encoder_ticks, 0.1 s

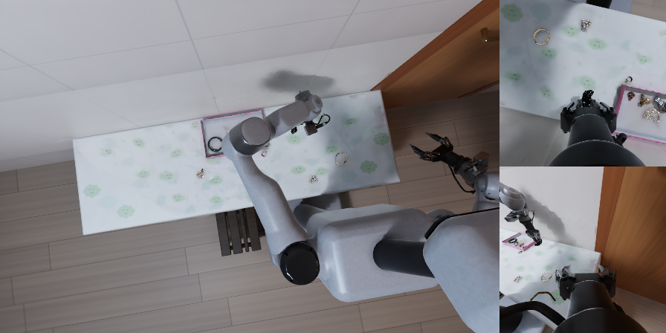R joints -120 58 82 114 31 -20 -51, 288 -438 231, 71 33 -62, 40 -92 -3, 88. L joints 153 75 -85 -81 3 -10 53, 463 36 75, 0 0 -100, -23 97 0, 26. Camera 212 297 1284, 8 -2 -100, -17 -99 0
683,2702,2987,3343,2397,1816,1471,88,3787,2899,1077,1129,2087,1938,2650,26

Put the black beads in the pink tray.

683,2702,2987,3343,2397,1816,1471,88,3782,2877,1081,1117,2088,1939,2647,22
